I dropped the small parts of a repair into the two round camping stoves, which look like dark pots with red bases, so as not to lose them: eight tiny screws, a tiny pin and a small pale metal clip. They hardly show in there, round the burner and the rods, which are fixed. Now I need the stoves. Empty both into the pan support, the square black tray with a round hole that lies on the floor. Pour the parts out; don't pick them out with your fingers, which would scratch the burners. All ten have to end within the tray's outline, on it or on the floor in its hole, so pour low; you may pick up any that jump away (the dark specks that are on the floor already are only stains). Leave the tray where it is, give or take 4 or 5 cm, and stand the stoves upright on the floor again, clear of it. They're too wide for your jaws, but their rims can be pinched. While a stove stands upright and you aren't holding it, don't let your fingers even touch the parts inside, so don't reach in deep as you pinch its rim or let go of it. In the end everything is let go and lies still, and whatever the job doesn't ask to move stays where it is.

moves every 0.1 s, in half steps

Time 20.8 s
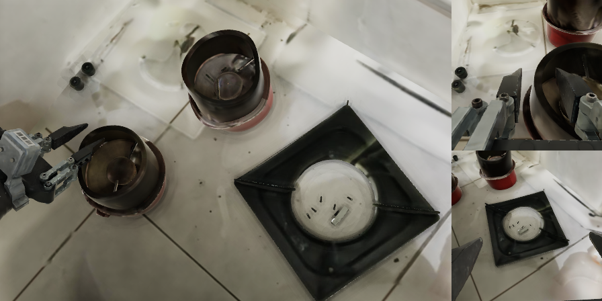C571 R526651263475565572594500533102e541559129 L428682317554554564575503434033e348593202

L523408518501498497500
L542430532
L556462543501498496500
L557480544
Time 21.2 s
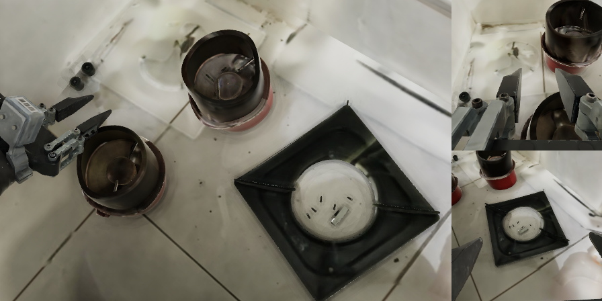C571 R526651263475565572594500533102e541559129 L434672322554554565576502435033e348593203

L559490544
L559498546
L556504543
L555506545499498498500
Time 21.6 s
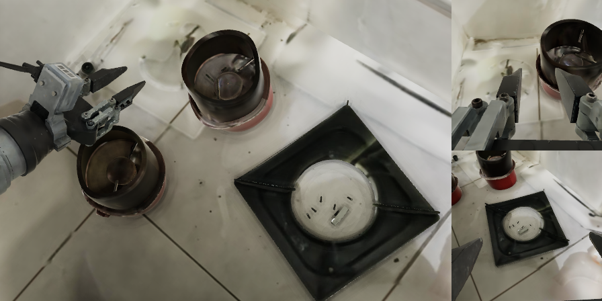C571 R526651263475565572594500533102e541559129 L445670331554553565576502435033e356601211

L555510545
L553508539
L532506525
L525508519
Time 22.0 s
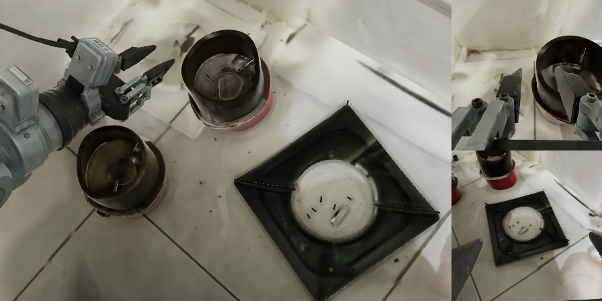C571 R526651263475565572594500533102e541559129 L455672339554553565577501436033e364607218

L525512519
L527510518
L522508516
L516508511499498498500
